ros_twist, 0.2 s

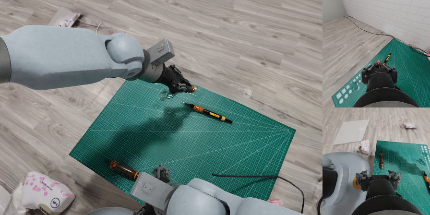R 324 58 117, 0 40 -92, 100 -1 0, 101. L 680 59 100, 37 -53 -77, -81 -58 1, 14. Camera 306 -11 762, 37 18 -91, 41 -91 -1

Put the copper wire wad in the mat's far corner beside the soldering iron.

right_twist: {linear: {x: -0.030, y: -0.057, z: 0.002}, angular: {x: 0.00, y: 0.00, z: 0.00}}
right_gripper: {position: 0.102}
left_twist: {linear: {x: -0.011, y: -0.127, z: -0.003}, angular: {x: -0.08, y: -0.09, z: 0.14}}
left_gripper: {position: 0.000}
